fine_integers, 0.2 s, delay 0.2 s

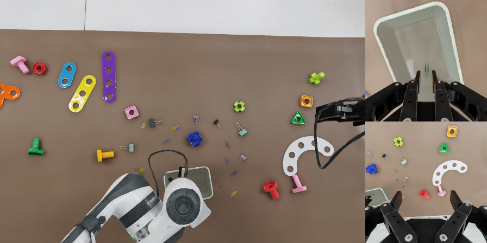R 539 -356 346, -2 1 -100, -8 -100 -1, 88. L 356 -2 54, 0 0 -100, -99 11 0, 23. Camera 451 16 883, 15 -3 -99, 1 -100 3
53906,-35596,34646,-31298,1212,291,8760,35635,-152,5392,20909,-23413,33,2255

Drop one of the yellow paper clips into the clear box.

53906,-35598,34647,-31298,1212,290,8760,38841,377,10944,22442,-21940,-46,2217
